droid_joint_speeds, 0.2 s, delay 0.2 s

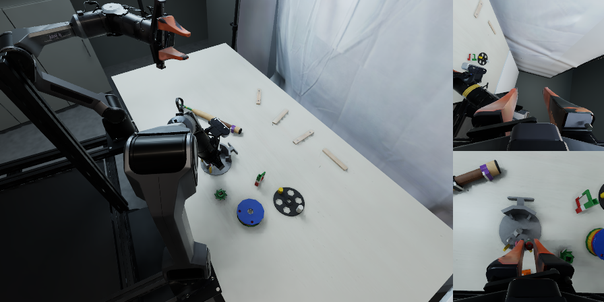R joints 62 101 -56 -25 41 75, 220 -31 70, 35 2 -94, 8 -100 0, 13. L joints 7 54 -48 -86 60 -15, 222 104 402, 50 -86 -8, 24 4 97, 46. Camera 14 -423 688, 33 51 -79, 84 -54 1

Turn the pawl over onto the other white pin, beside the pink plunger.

[-0.13, -0.16, 0.06, 0.33, -0.01, -0.15, 1.00, 0.00, 0.00, 0.00, 0.00, 0.00, 0.00, 0.53]
